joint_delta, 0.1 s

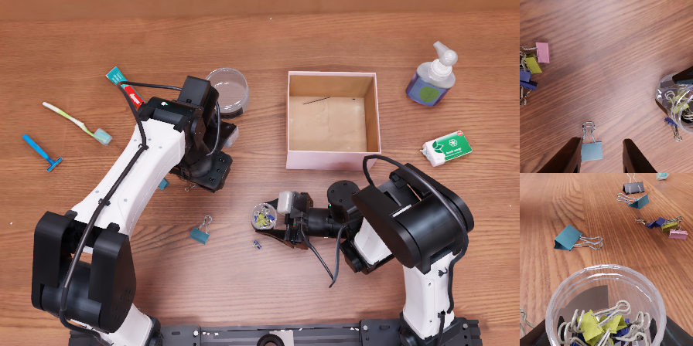R joints 29 121 20 74 -48 -20, 235 21 31, 17 94 -30, 98 -18 -1, 50. L joints -18 101 76 -64 11 7, 292 120 109, -6 -19 -98, -43 -88 20, 26. Camera 25 32 908, 33 0 -94, -3 -100 -1

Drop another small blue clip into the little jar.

R500500500500500500495 L546538552481386662499
